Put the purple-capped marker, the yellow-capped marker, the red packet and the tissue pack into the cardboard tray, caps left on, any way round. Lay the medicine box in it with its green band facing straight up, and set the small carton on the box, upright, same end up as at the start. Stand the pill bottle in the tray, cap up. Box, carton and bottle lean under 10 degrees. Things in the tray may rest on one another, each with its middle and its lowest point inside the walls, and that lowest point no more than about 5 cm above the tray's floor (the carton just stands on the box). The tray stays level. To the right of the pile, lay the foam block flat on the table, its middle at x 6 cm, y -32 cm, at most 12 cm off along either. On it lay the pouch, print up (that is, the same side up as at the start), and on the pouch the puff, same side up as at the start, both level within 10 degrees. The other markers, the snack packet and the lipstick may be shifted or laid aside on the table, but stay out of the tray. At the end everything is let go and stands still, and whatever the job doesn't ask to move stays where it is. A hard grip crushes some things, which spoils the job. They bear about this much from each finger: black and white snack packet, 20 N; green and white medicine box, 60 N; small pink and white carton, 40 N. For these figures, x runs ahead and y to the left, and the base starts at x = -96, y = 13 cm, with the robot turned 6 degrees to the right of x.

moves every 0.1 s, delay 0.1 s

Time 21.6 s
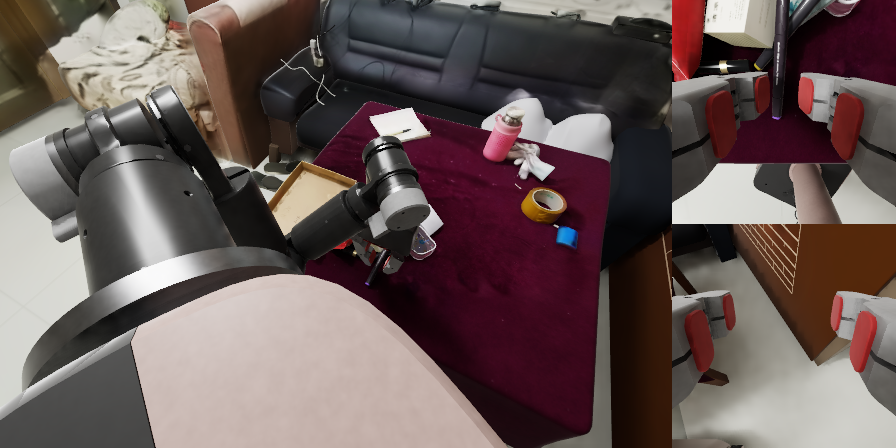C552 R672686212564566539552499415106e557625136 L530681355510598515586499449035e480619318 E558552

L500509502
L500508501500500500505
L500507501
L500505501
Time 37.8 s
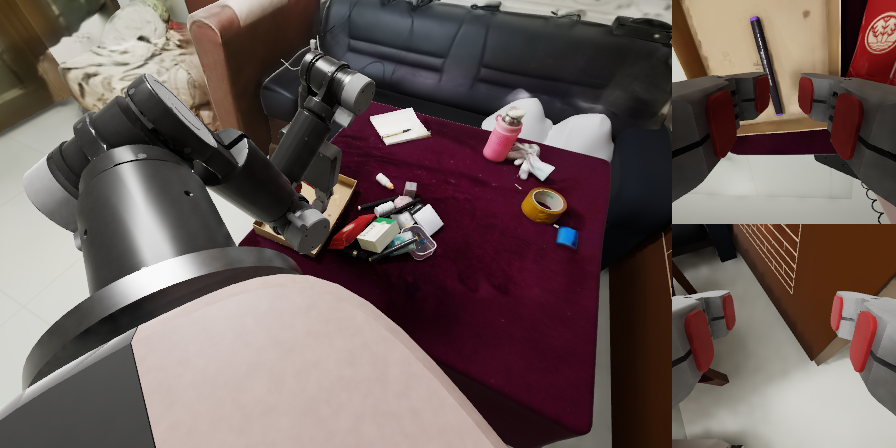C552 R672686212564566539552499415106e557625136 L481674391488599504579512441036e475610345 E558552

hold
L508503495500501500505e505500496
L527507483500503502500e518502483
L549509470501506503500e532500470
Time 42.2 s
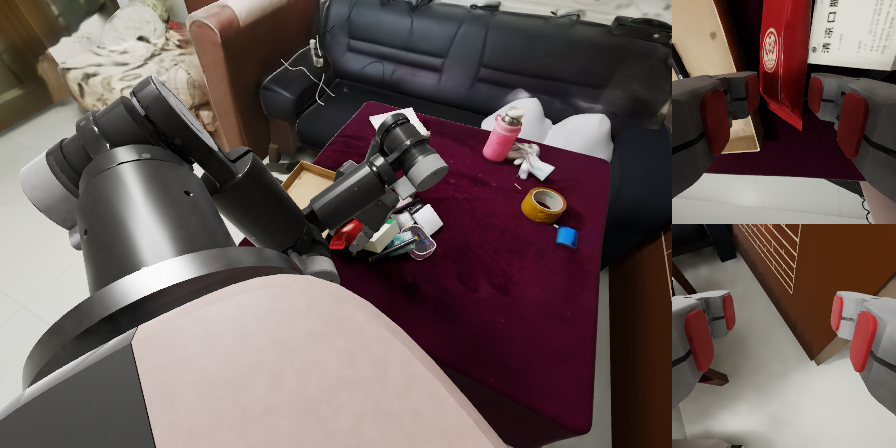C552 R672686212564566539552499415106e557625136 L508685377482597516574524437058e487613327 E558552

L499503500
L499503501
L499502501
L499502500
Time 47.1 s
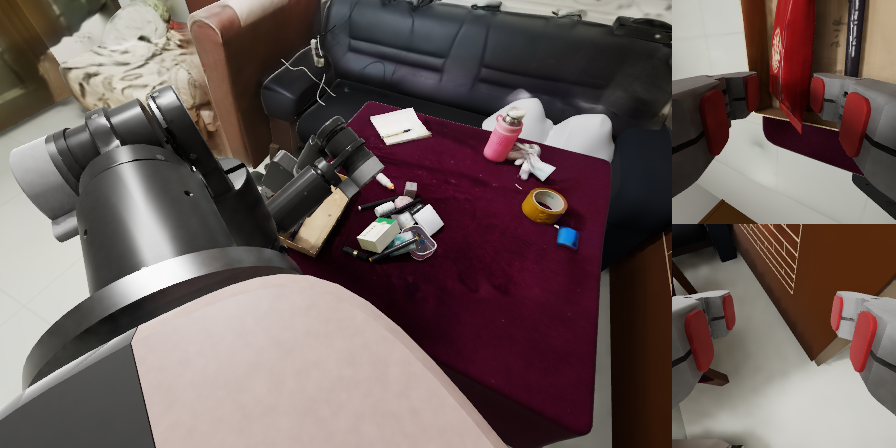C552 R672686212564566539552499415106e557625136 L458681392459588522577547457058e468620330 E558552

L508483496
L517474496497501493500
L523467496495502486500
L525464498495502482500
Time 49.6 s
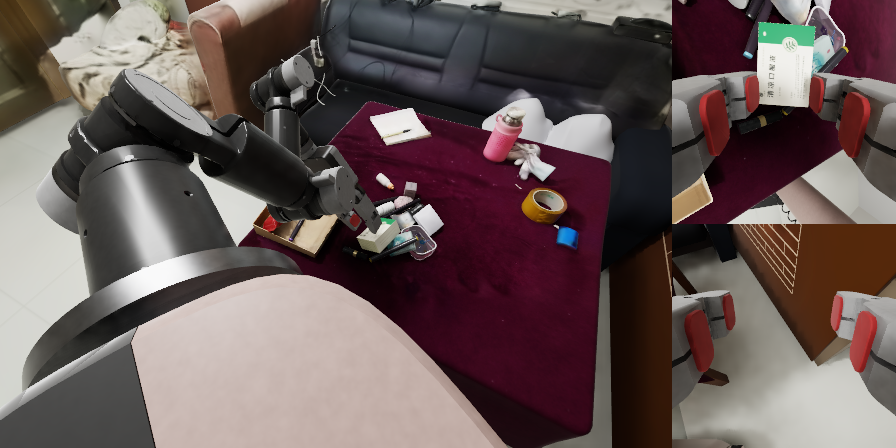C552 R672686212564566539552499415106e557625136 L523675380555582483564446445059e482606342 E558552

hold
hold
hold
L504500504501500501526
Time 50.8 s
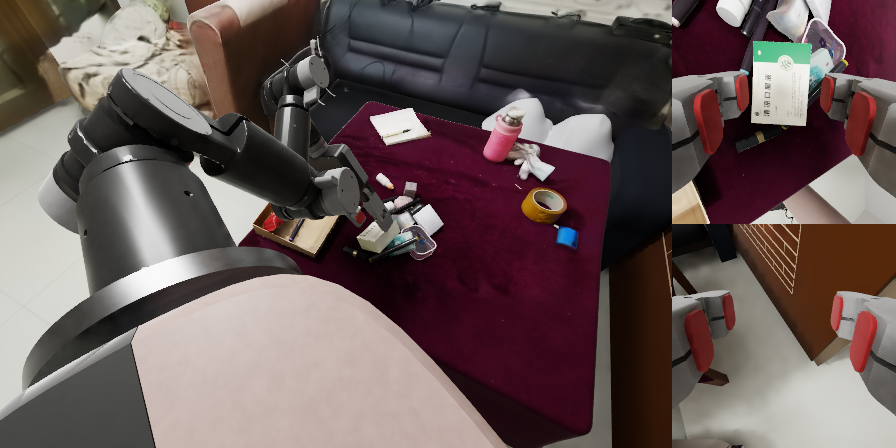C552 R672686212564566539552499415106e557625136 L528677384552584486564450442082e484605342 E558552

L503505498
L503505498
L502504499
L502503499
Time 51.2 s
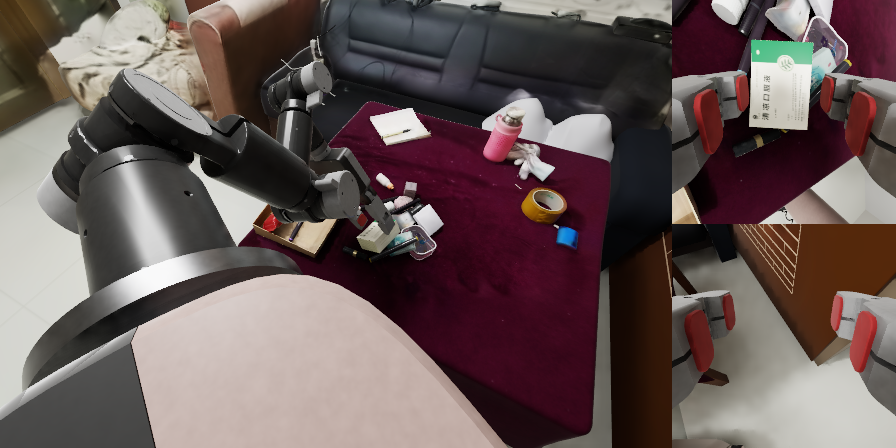C552 R672686212564566539552499415106e557625136 L529678384552584486564450442082e484606341 E558552

L502504499
L502504499
L502503499
L501502499
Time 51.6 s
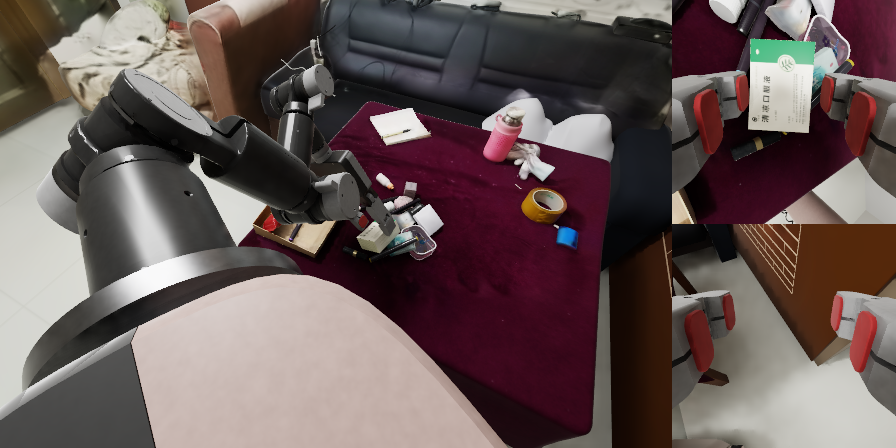C552 R672686212564566539552499415106e557625136 L530680383552584486564450442082e484606341 E558552

L501502499
L501502499
L501502499
L502502500
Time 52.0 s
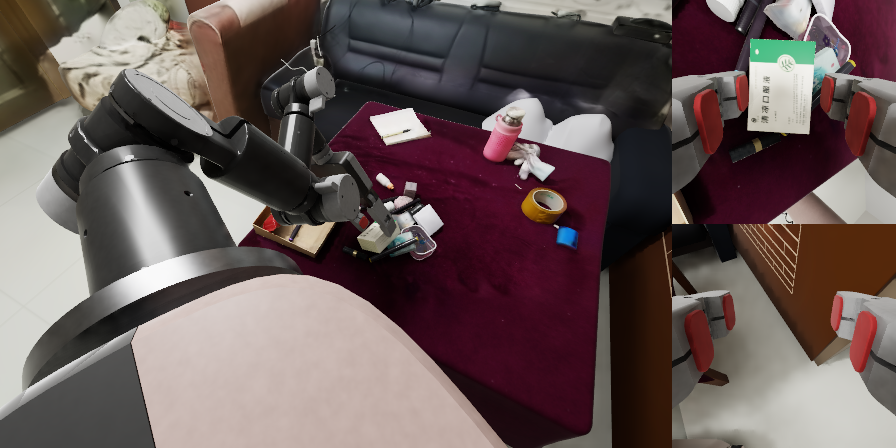C552 R672686212564566539552499415106e557625136 L531681383552584486564450442082e484606340 E558552

L502503500
L501503499
L501502499
L501502499
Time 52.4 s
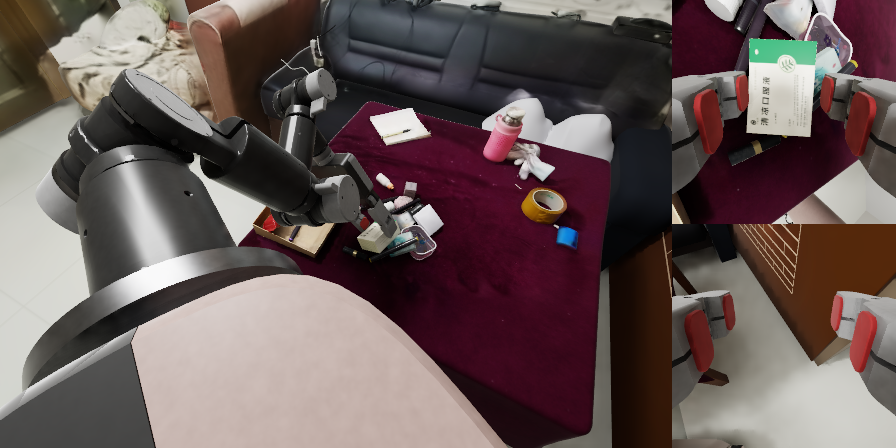C552 R672686212564566539552499415106e557625136 L531682383552584486564450442082e484606340 E558552

L501502499
L501502499
hold
hold
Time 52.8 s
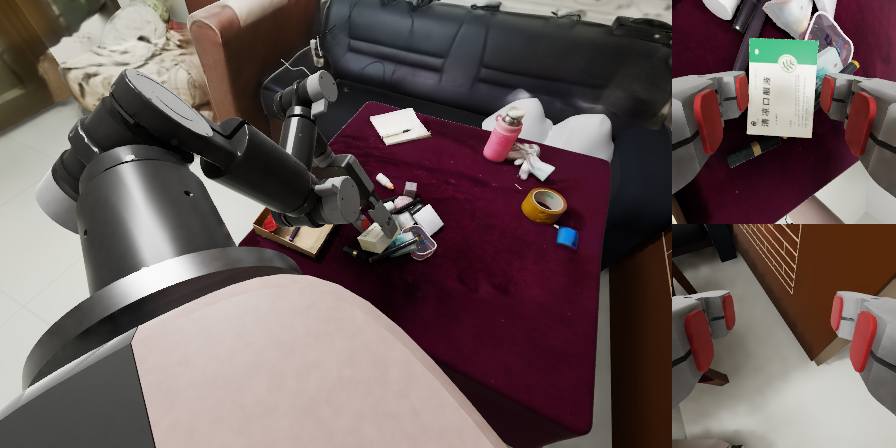C552 R672686212564566539552499415106e557625136 L532682383552584486565450442082e484606340 E558552

hold
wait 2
L500500501500500500476
L500500500500500500476
hold
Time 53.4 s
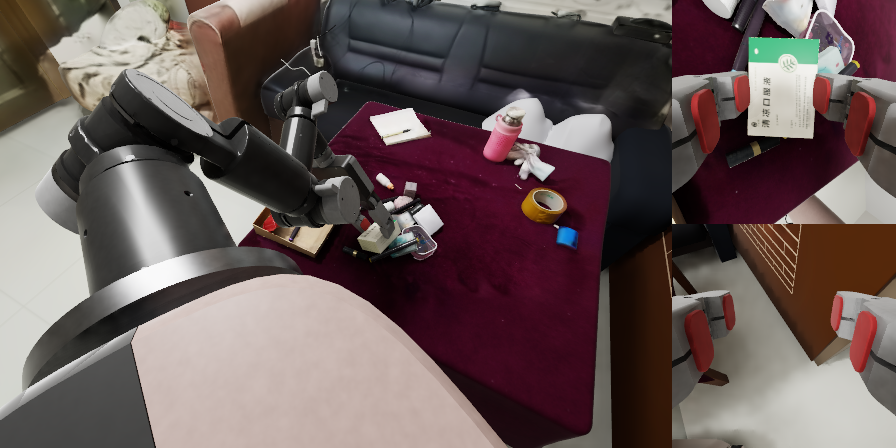C552 R672686212564566539552499415106e557625136 L531683383552584485565450442048e484606340 E558552

L501499500500500500510
hold
L500500500500500500506
L500497500
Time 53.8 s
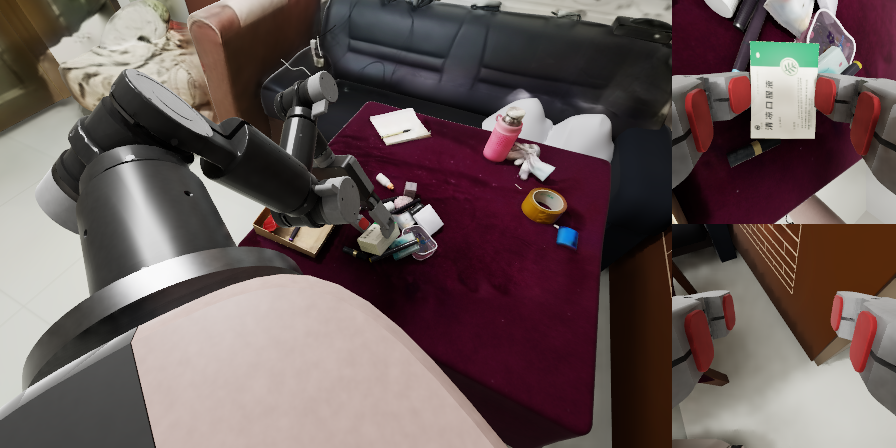C552 R672686212564566539552499415106e557625136 L531683383552584485565450442057e484606340 E558552

L500494500
L500487501500500500505
L500481500500500500505
L492470509505497505500
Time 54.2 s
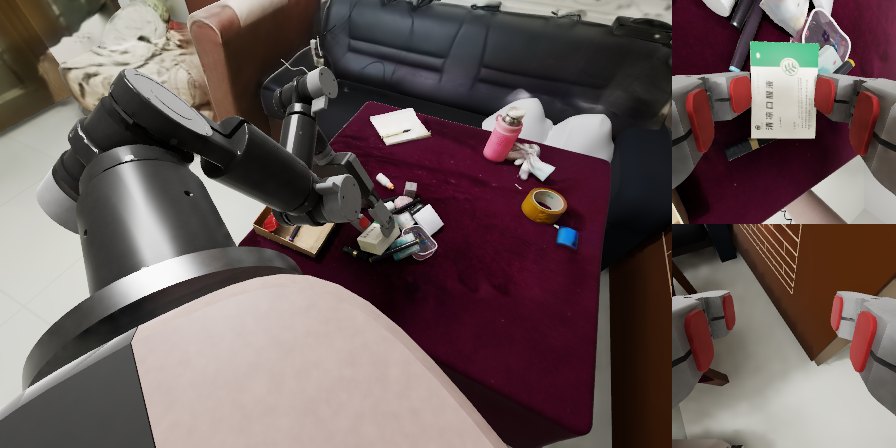C552 R672686212564566539552499415106e557625136 L531678382552584485565450443057e487605340 E558552

L484461519509494511500
L484458521511494513500
L484458521511494514500
L483457521510494514500
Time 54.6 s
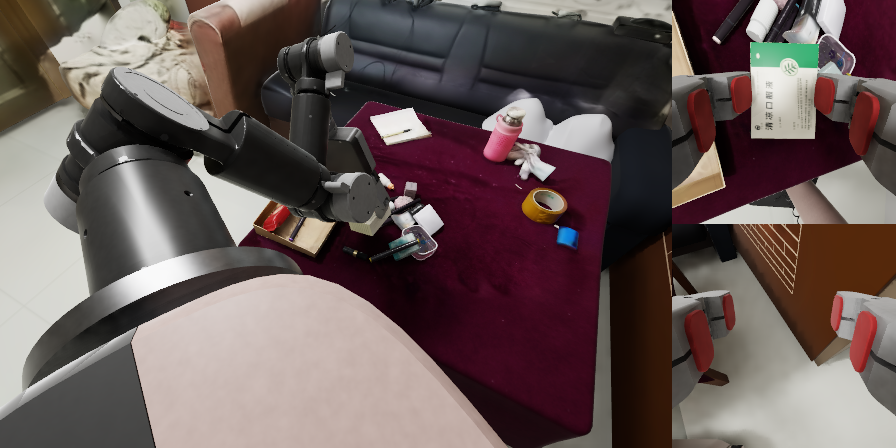C552 R672686212564566539552499415106e557625136 L522662390534594501578472444057e493599340 E558552

L483457521511494513500
L491475513507497507500
L500493504
hold
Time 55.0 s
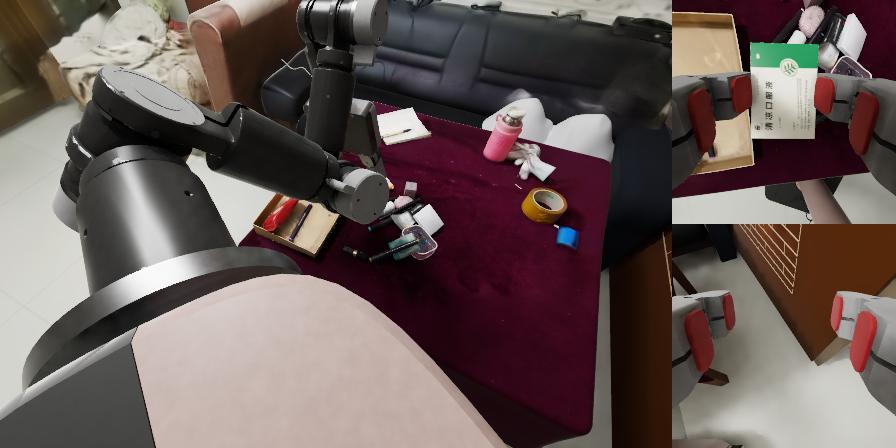C552 R672686212564566539552499415106e557625136 L518650395523596512583486446057e497594342 E558552

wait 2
L492506512501500502500e495502505
L470521541504499505500e480509517
L443536568506498508500e463515528
L424541578507497510500e452515532
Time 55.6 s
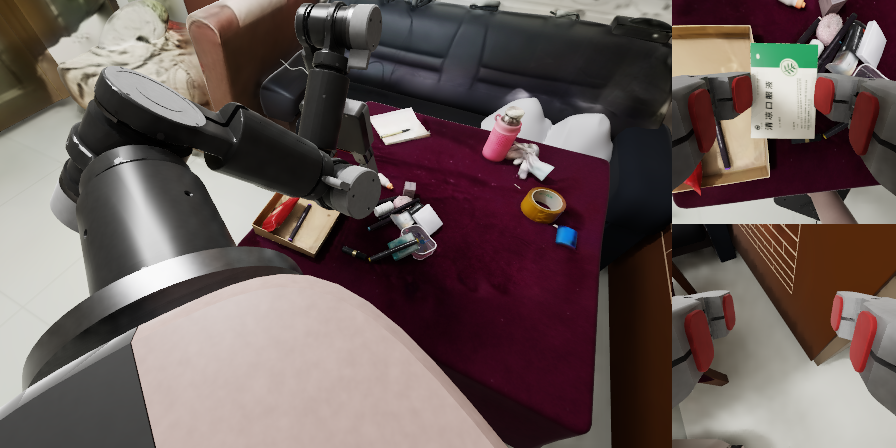C552 R672686212564566539552499415106e557625136 L507659412517597518584495446057e490596347 E558552

L424533569506496509500e454510527
L448518544504497505500e469504517
L477507516e487502506
L495501504
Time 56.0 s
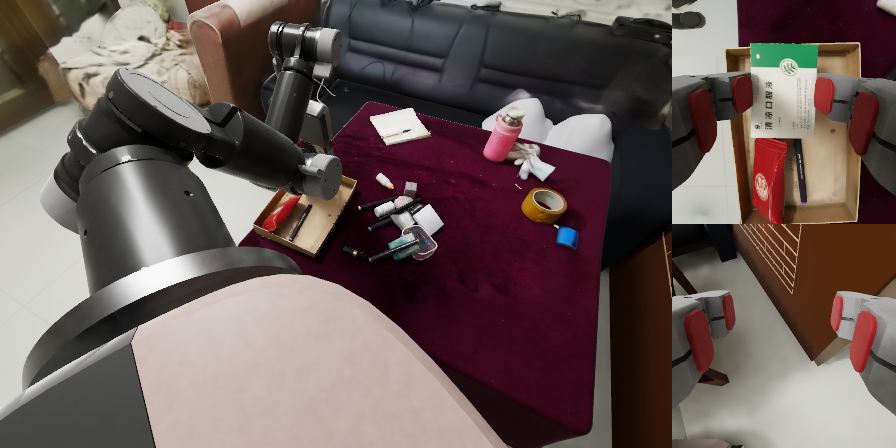C552 R672686212564566539553499415106e557625136 L484668432508597524587505450057e477600356 E558552

hold
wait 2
L500508501501499500500e499504496
L500527505501496499500e497512490
L498541505501495499500e494516486
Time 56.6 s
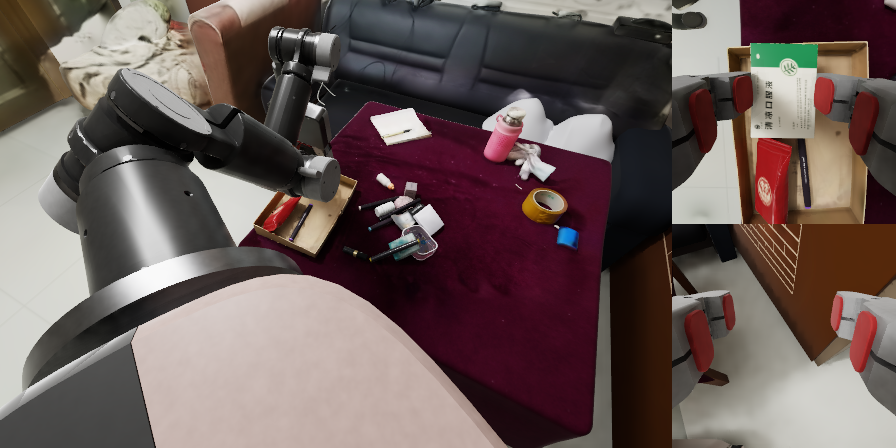C552 R672686212564566539552499415106e557625136 L485673434509596526587505452057e476602354 E558552

L497534502501496500500e495513488
L498516499e498506494
L500503500
L500500500
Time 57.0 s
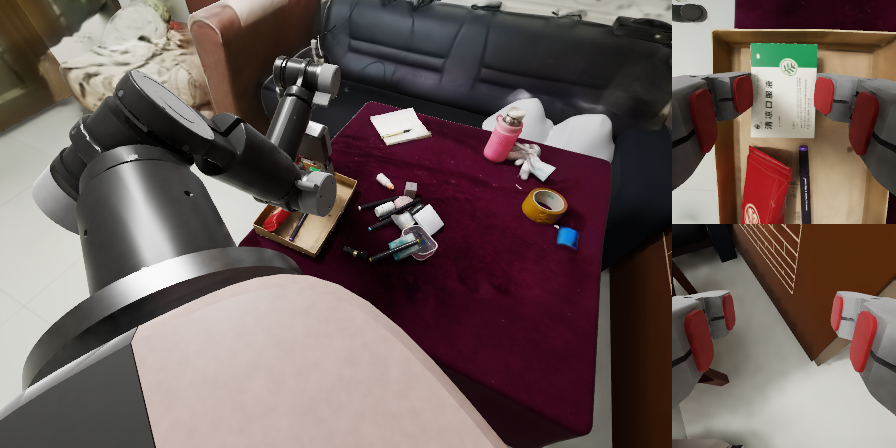C552 R672686212564566539552499415106e557625136 L484682434508596526589505455057e474605351 E558552

hold
hold
hold
hold
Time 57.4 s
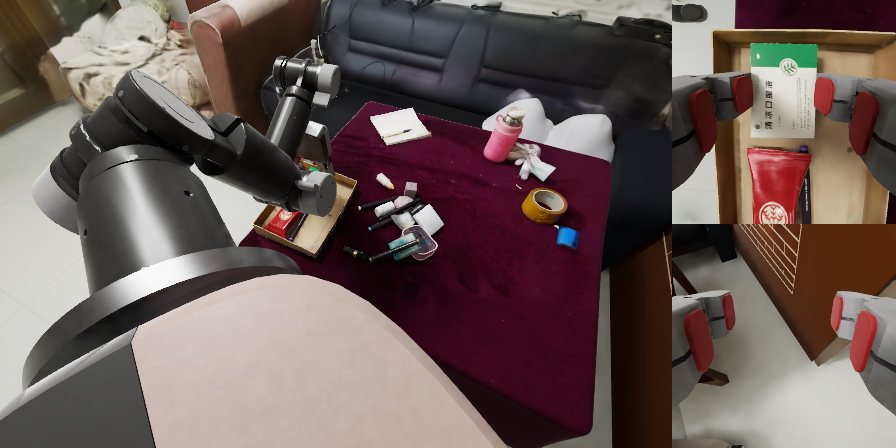C552 R672686212564566539552499415106e557625136 L484682434508596526589505455057e474605351 E558552

hold
L501500500500500500525
L501500500500500500525
L500499500500500500507
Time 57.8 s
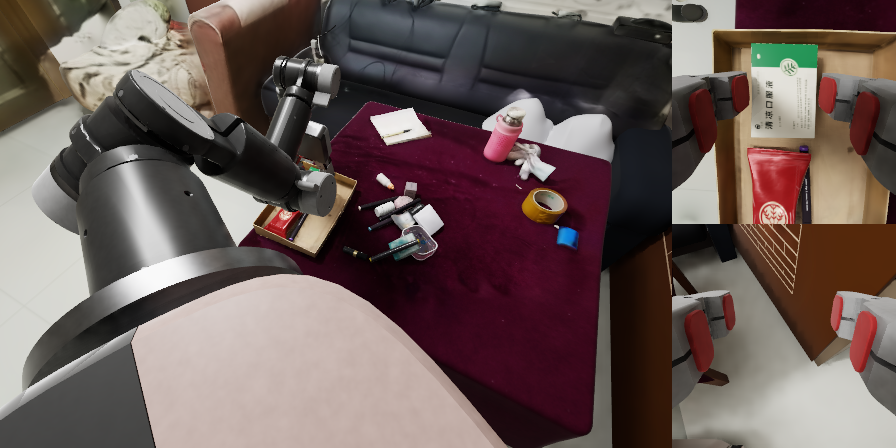C552 R672686212564566539552499415106e557625136 L484682434508596526589505455080e474605351 E558552

hold
L501497500
L501494500
L500487500
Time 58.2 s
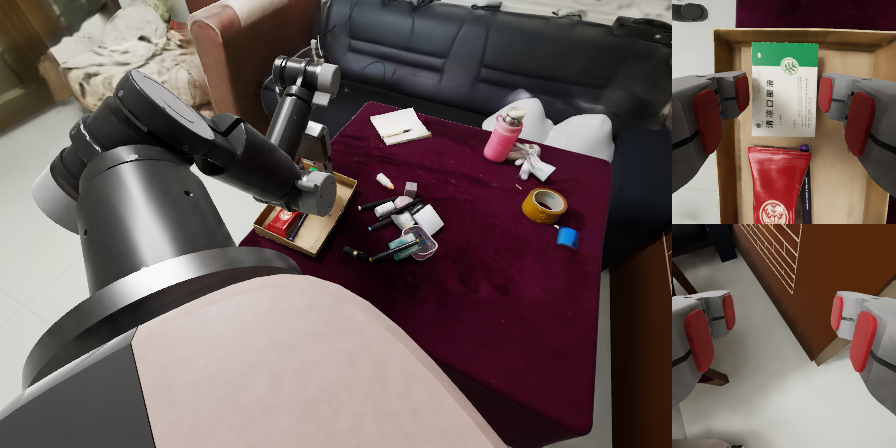C552 R672686212564566539552499415106e557625136 L484681433507596526589505455079e474605352 E558552

L500480501
L505477496499508500500
L510476490498516501500
L510475489498518501500
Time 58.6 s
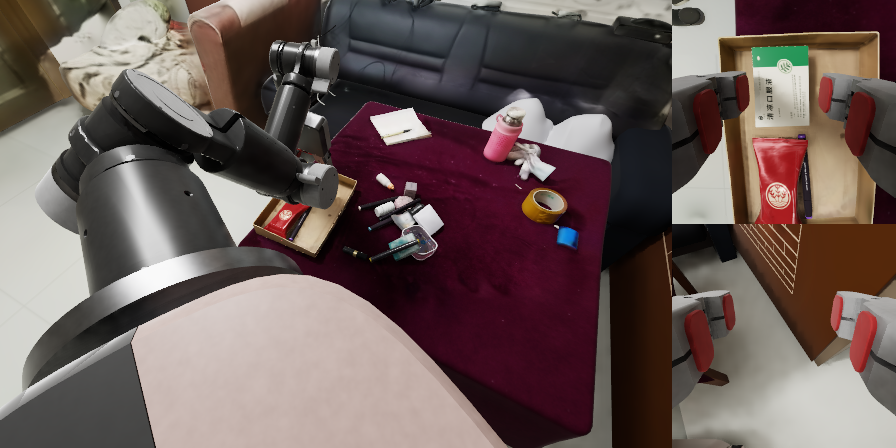C552 R672686212564566539552499415106e557625136 L486673430509597523583505445078e475602354 E558552

L510475489498518501500
L506485494499510500500
L502495500
hold
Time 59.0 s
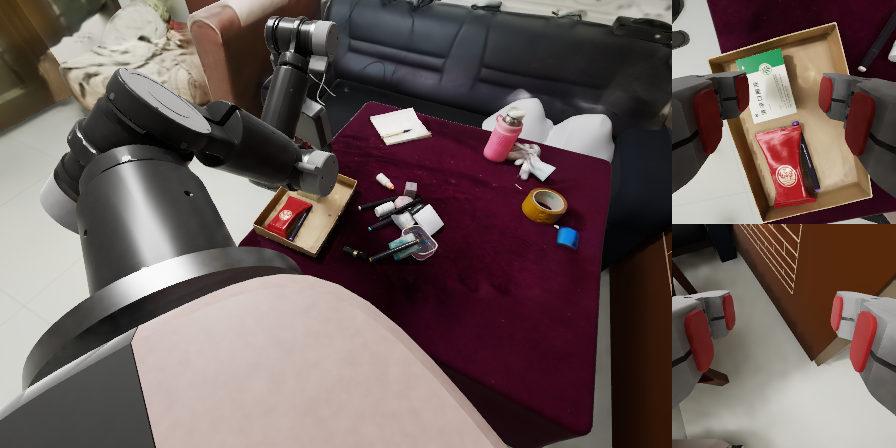C552 R672686212564566539552499415106e557625136 L488666428512597520573504432078e475599357 E558552

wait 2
L505504495500502501500e503503496
L517514480499507504500e510510485
L533525459498513506500e517517472
L548531440497519506500e522522458
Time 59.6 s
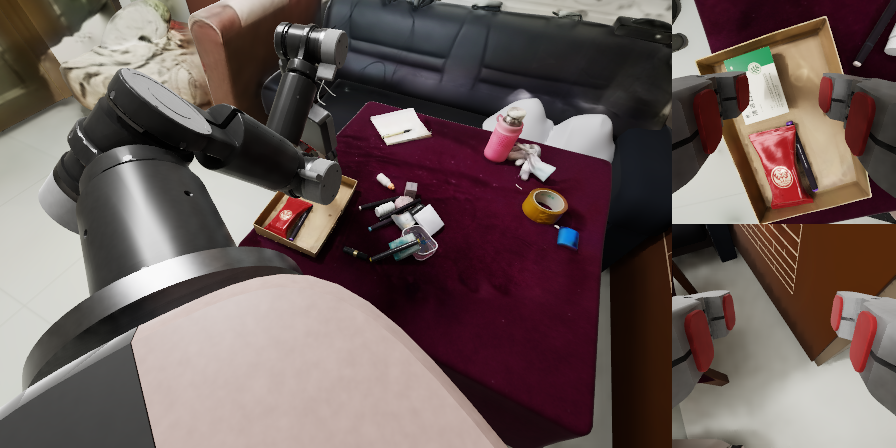C552 R672686212564566539552499415106e557625136 L495671420510598518566507425078e479602350 E558552

L558531425497522505500e523521449
L564526413497523502500e523519441
L562518412496520498500e519512442
L556510417496517496500e516506446
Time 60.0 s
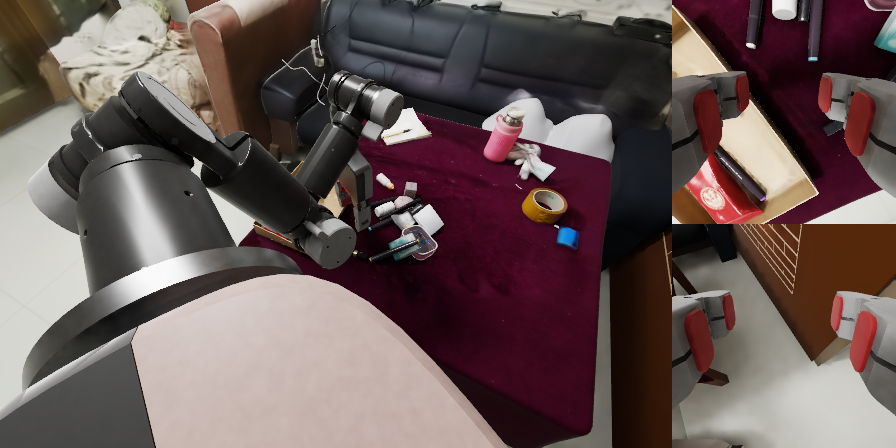C552 R672686212564566539552499415106e557625136 L521682386511599511539505408078e488609330 E558552

L543502432496513496500e511502457
L525499458497507497500e506500475
L510500484499502498500e502500490
L502500497
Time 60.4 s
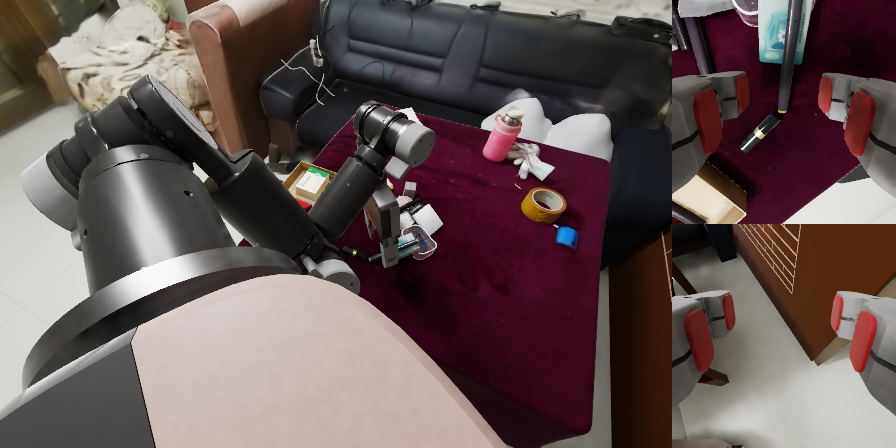C552 R672686212564566539552499415106e557625136 L533682367517598505528500404078e491610317 E558552

hold
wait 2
L499504500500502500460
L498508500500504500460
L498509500500504500500
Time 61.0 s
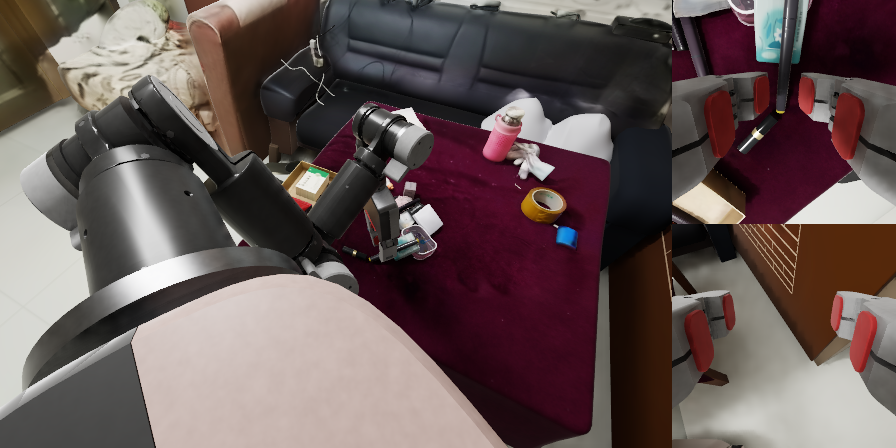C552 R672686212564566539552499415106e557625136 L533683367517598505525500403036e490611317 E558552

L498508501500504501500e489507510
L498507500500503501500e488508511
L498504501
L500504500
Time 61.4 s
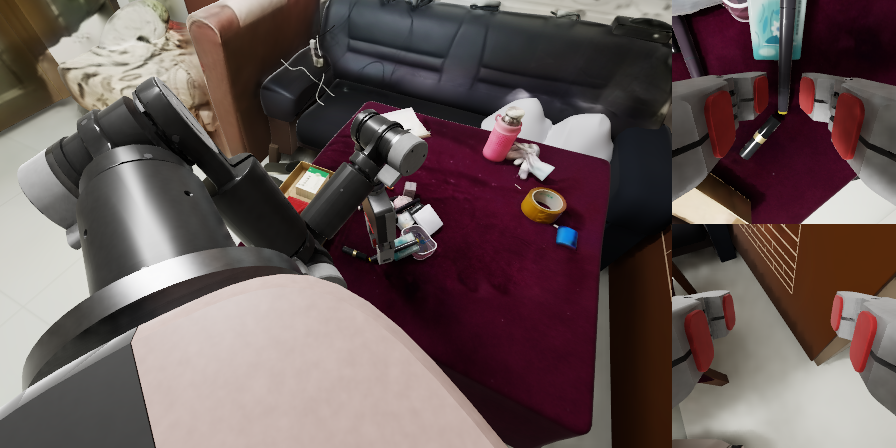C552 R672686212564566539552499415106e557625136 L532686367516599504521501402036e487614319 E558552

L501505500
L500505500
L500504500e492504506
L500504500e491504507
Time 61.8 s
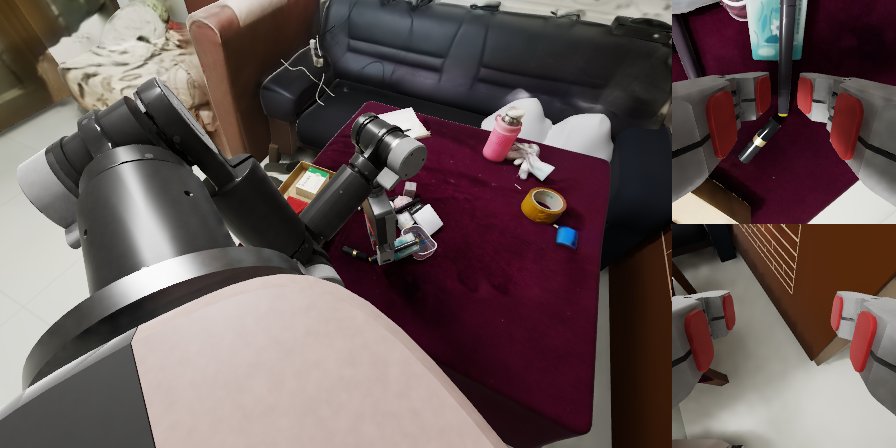C552 R672686212564566539552499415106e557625136 L533688367517599504521500402036e486614319 E558552

L499504501
L500503500
L500503500
L500503500
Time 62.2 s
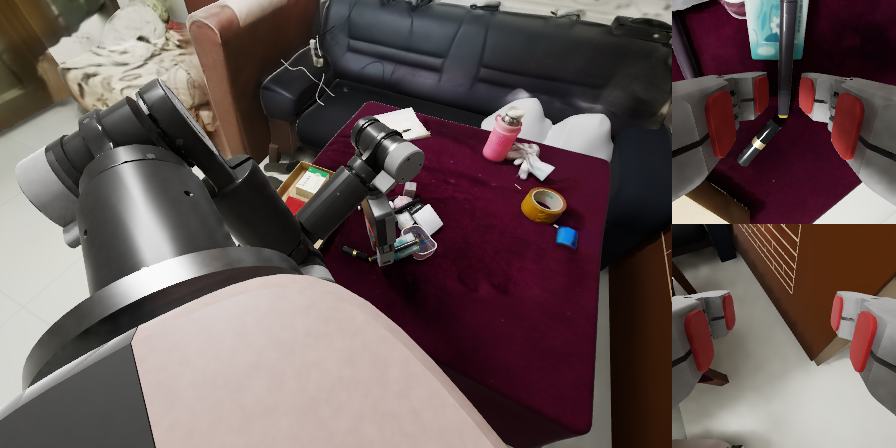C552 R672686212564566539552499415106e557625136 L533689367517598504521501402038e484615321 E558552

L500502500
L501502500e495502505
L501502500e494503506
L499503501
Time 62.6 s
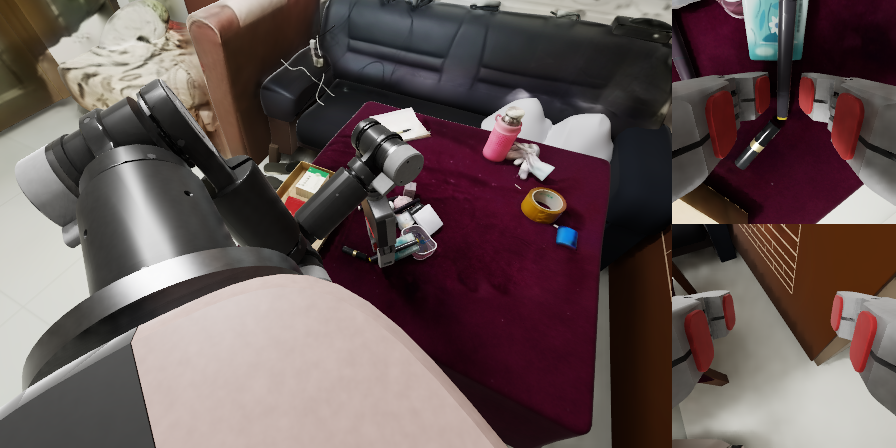C552 R672686212564566539552499415106e557625136 L533690367517599504521501402032e483616322 E558552

L499503500
L500502500
L500502500
L500502500
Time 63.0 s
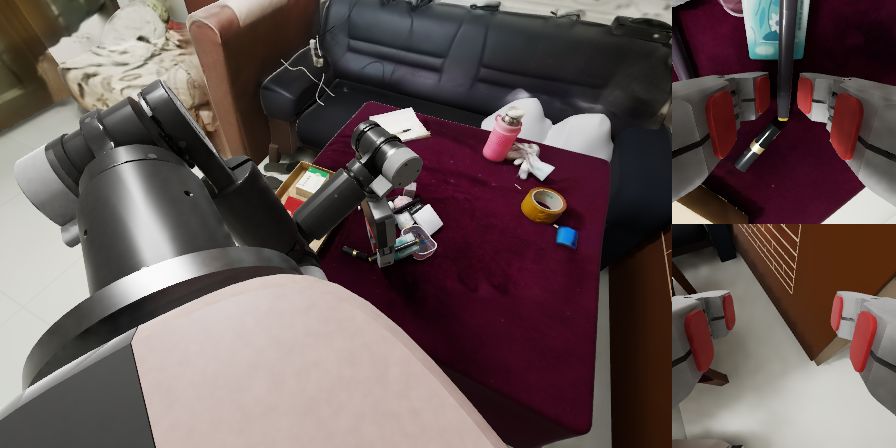C552 R672686212564566539552499415106e557625136 L534691367517598504521501402039e482616322 E558552

L500502500
L500502500
hold
hold
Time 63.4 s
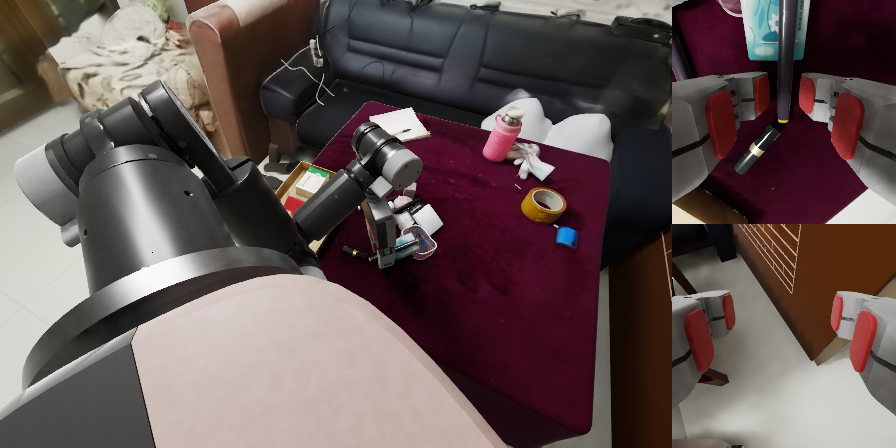C552 R672686212564566539552499415106e557625136 L534692367517598504521501402033e482616322 E558552

hold
hold
hold
hold
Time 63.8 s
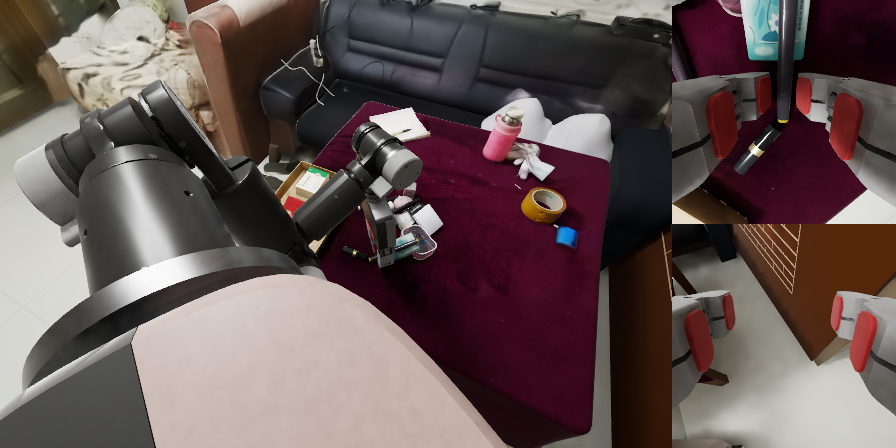C552 R672686212564566539552499415106e557625136 L534692367517598504521501402039e482616322 E558552

hold
hold
hold
hold
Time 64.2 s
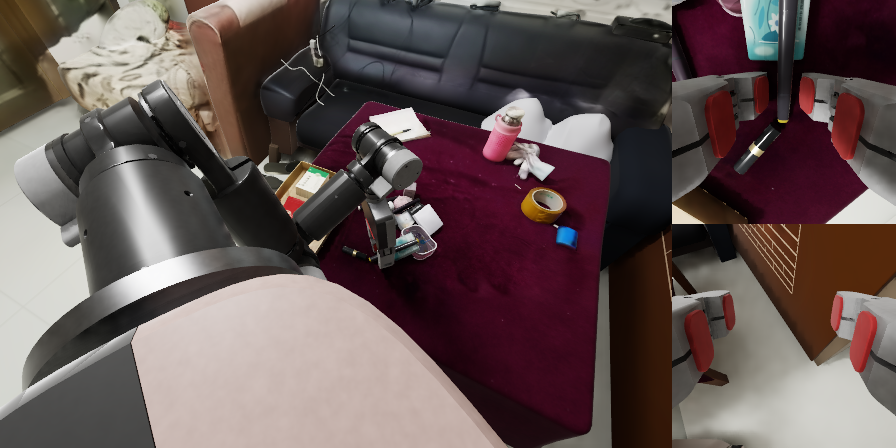C552 R672686212564566539552499415106e557625136 L534692367517598504521501402034e482616322 E558552

L500500500500501500476
L500500500500501500477
hold
L500499500500500500510
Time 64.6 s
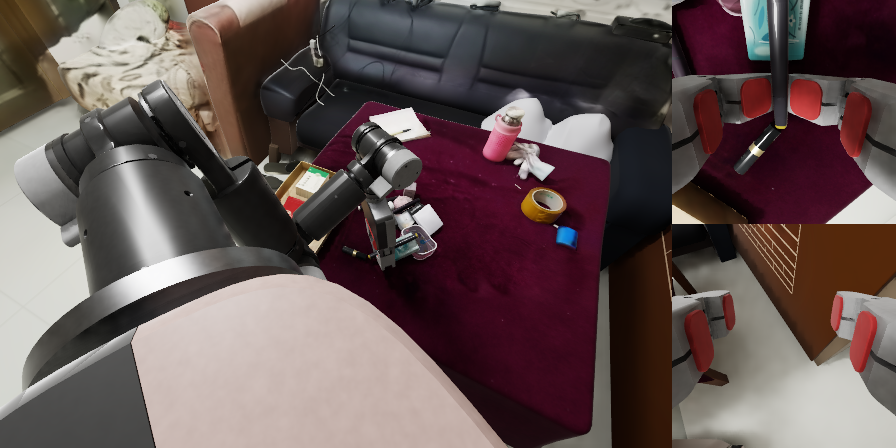C552 R672686212564566539552499415106e557625136 L534692367517598504521501402012e481617322 E558552

hold
hold
L500497500
L500495500
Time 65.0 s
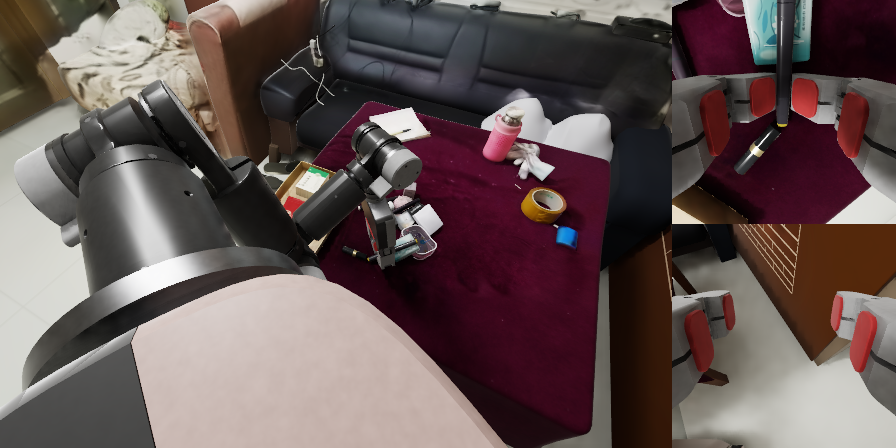C552 R672686212564566539552499415106e557625136 L533692367516599504521500402011e482616322 E558552

L501488500
L501481500
L490469505498492502500e512490513
L478461509496485504500e518484519
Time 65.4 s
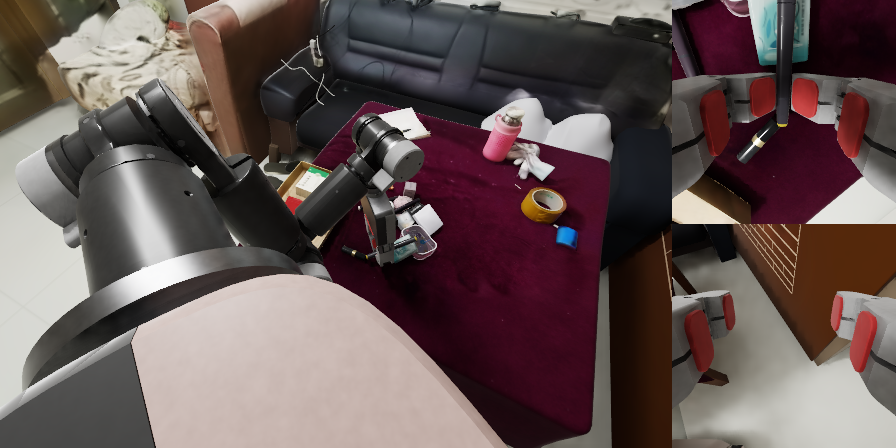C552 R672686212564566539552499415106e557625136 L531684366514599502525499403011e485613325 E558552

L475458512496484505500
L475457511496483505500
L477458511496483505500
L477459511496484505500
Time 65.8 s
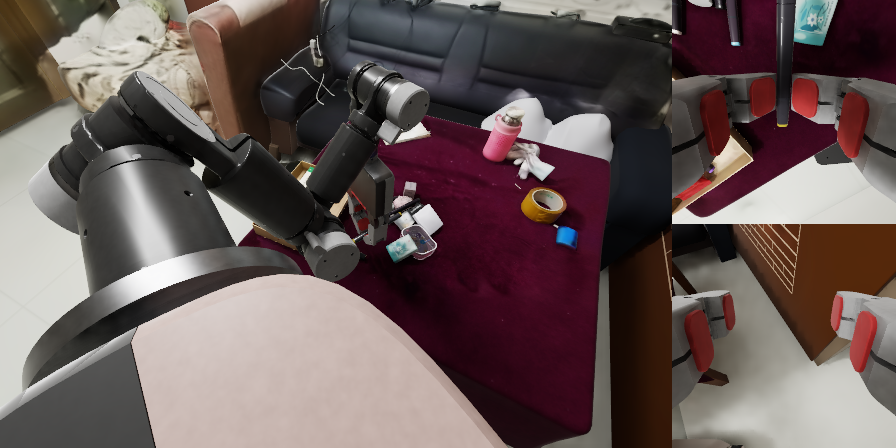C552 R672686212564566539552499415106e557625136 L520667371506600498549496413011e493605333 E558552

L487476508498491503500
L499494503
hold
hold
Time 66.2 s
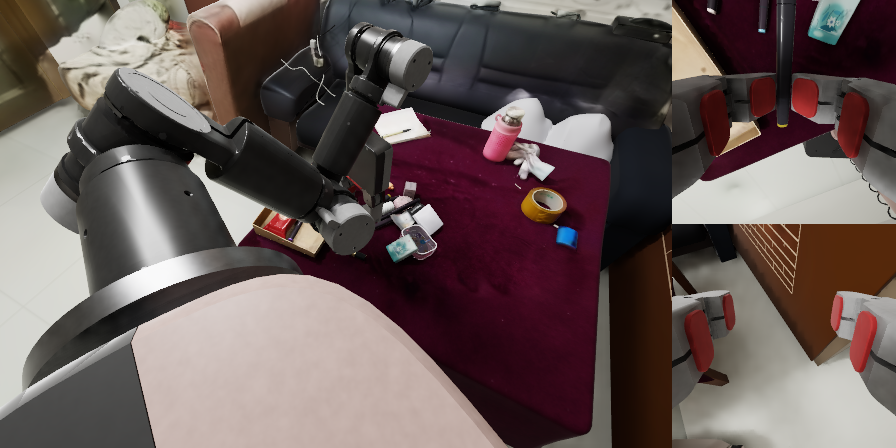C552 R672686212564566539552499415106e557625136 L516660374503600498556496417011e495600338 E558552

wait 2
L493505504499497501500e497502503
L475519514497488505500e489504510
L454533523495478509500e479507518
L439541524493473510500e473507522
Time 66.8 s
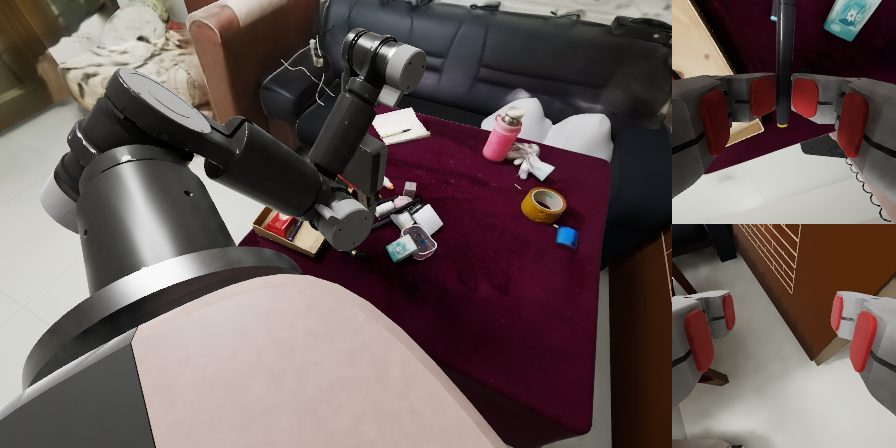C552 R672686212564566539552499415106e557625136 L507668378497600493569497428011e491601342 E558552

L436542520492471510500e472505522
L445535513493474508500e475503519
L465521507496484504500e483502511
L486507502499494501500e493501503
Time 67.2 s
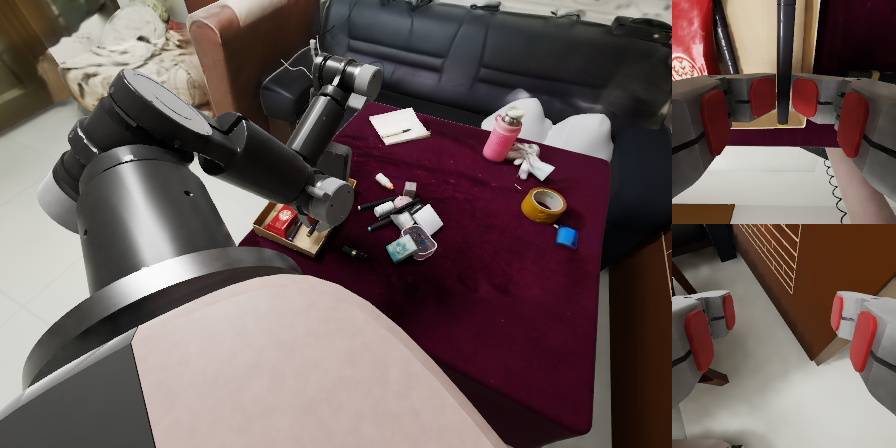C552 R672686212564566539552499415106e557625136 L485682385491598482590500456011e482603349 E558552

L497501500
hold
hold
hold
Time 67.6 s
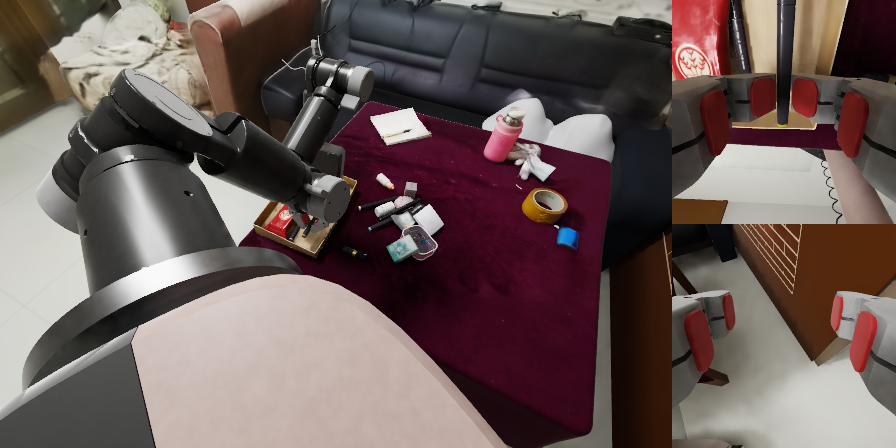C552 R672686212564566539552499415106e557625136 L484682385491598482590500457011e481603349 E558552

L500503501
L500506501
L500506500
L500505500
L500505500
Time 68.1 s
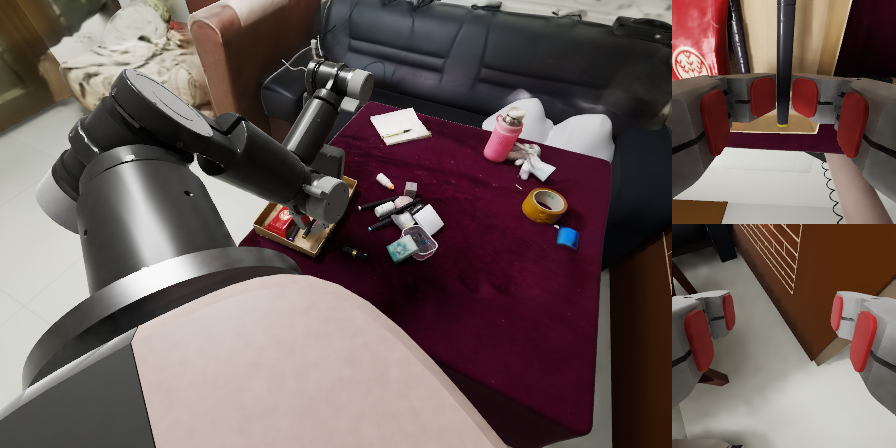C552 R672686212564566539552499415106e557625136 L484685386491598482590500457011e481604349 E558552

L500504500
L500504501
L500504501
L500503500
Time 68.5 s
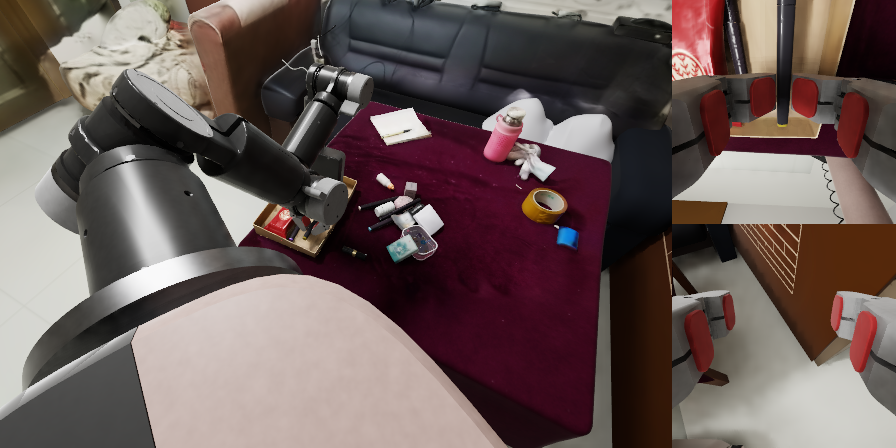C552 R672686212564566539552499415106e557625136 L484686386491598482590500457011e480604349 E558552

L500503500
L500503500
L500502500
L500502500
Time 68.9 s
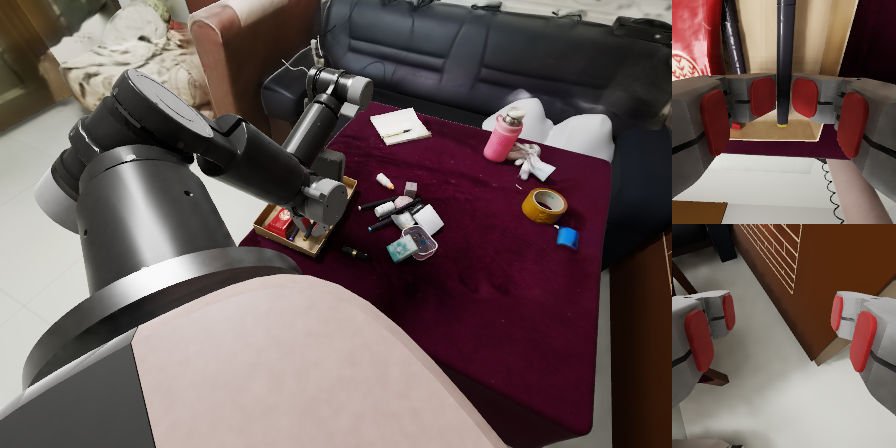C552 R672686212564566539552499415106e557625136 L484688386491598482590500457011e480604349 E558552

L500502500
L500502500
L500502500
L500502500
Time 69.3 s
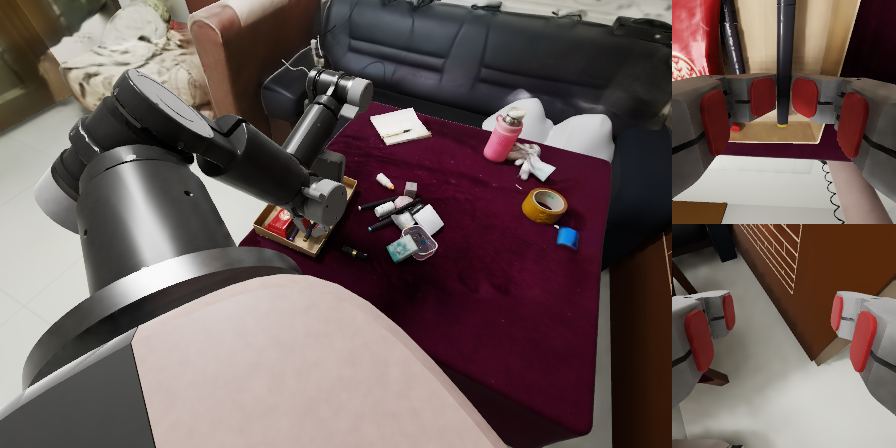C552 R672686212564566539552499415106e557625136 L484688386491598482590500457011e480605349 E558552

L500503500
L500503500
L500502500
L500501500
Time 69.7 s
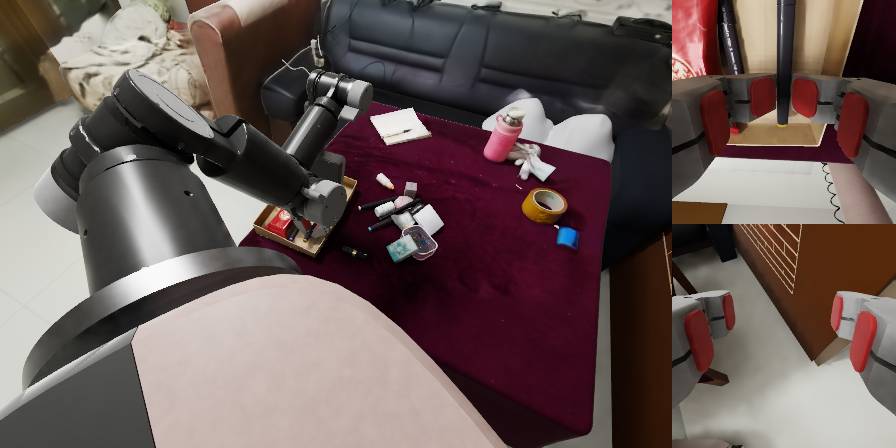C552 R672686212564566539552499415106e557625136 L484689386491598482590500457011e480605348 E558552

hold
hold
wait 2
L500500500500500500526
L500500500500501500526
